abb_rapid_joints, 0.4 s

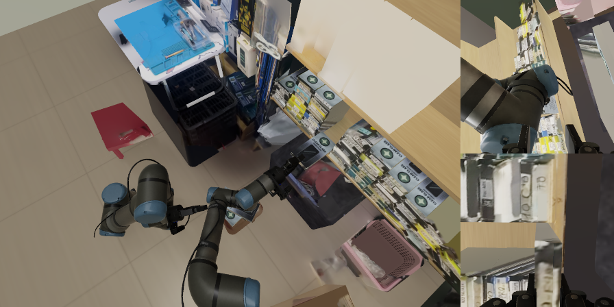R joints -45 -120 -84 25 46 89, 761 -68 475, 100 0 -1, -1 -1 -100, 21. L joints -122 -130 -145 116 94 112, 322 43 284, 83 -46 32, 44 17 -88, 38. Camera 249 -277 1462, 26 36 -90, 82 -57 0
T_ROB_R: MoveAbsJ [-44.5,-120.0,-84.1,24.9,45.6,88.7], vmax, fine, tool0;
T_ROB_R: g_MoveTo 21.4;
T_ROB_L: MoveAbsJ [-122.1,-130.2,-145.1,115.5,93.7,112.1], vmax, fine, tool0;
T_ROB_L: g_MoveTo 37.5;

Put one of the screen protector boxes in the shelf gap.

T_ROB_R: MoveAbsJ [-46.3,-122.8,-79.9,23.5,47.3,88.7], vmax, fine, tool0;
T_ROB_R: g_MoveTo 0.0;
T_ROB_L: MoveAbsJ [-126.9,-128.8,-144.1,108.0,103.3,107.2], vmax, fine, tool0;
T_ROB_L: g_MoveTo 36.8;
